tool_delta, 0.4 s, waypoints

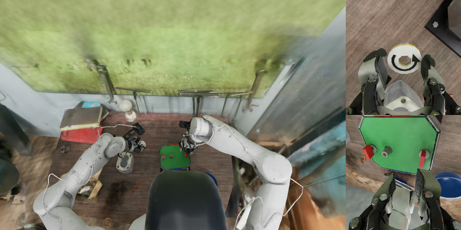R 84 1031 360, -29 95 -9, 95 30 5, 31. L -158 1112 416, 50 81 30, 67 -14 -73, 51. Camera 1211, 2 87 49, 100 -2 0

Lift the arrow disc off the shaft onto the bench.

R498519513470506495499 L483464522510473503460
